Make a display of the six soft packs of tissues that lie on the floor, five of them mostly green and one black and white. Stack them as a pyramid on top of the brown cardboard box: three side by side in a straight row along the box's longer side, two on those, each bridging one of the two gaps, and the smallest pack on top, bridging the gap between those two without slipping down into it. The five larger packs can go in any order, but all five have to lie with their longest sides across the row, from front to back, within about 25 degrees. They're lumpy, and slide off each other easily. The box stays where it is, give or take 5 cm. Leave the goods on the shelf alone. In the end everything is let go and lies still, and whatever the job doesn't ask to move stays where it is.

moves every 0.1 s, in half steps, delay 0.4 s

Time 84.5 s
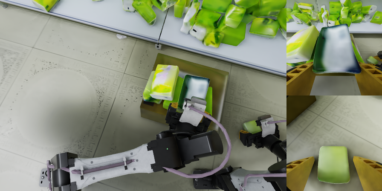C572 R619721285479575563595500532093 L539661291528551581595495470076

L496508501
L496508501
L498508500
L498508500
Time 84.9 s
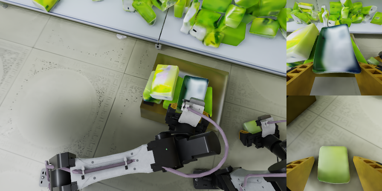C572 R619721285479575563595500532093 L539663291528550582595495471076

L500506500
L500506500
L500506500
L500506500
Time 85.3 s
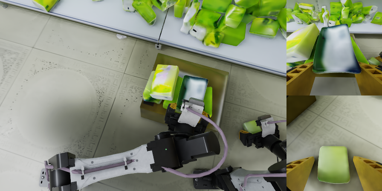C572 R619721285479575563595500532093 L539663291528549582596495471076

L500506500
L500504500
L500504500
L502504500
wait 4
R500500500500500500460 L502506500
R500500500500500500460 L502508500
R500500500500500500460 L500508500500500502514
R498500500500500500460 L500506500500500502511
R498500500500500500460 L500506500500500502509
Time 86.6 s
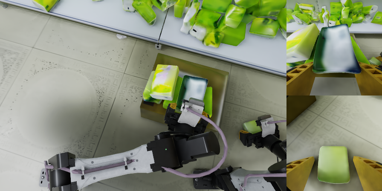C572 R619721285479575563595500532083 L539663292527549583596496471076

R498500500498500500460
R497490507505500503460 L504488501
R496482513511500504490 L506476501
R492456514511500504490 L509452502
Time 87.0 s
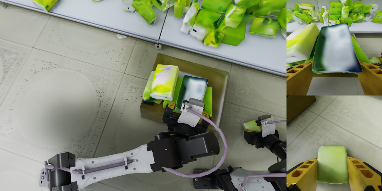C572 R620721286479575563595500532052 L538664291527549583596497471087

R490432514509500504490 L515432503501500494500
R491406518510496500490 L517436503501500494507
R499390529513494492490 L517452503501500496507
R500384533514492489490 L515462503
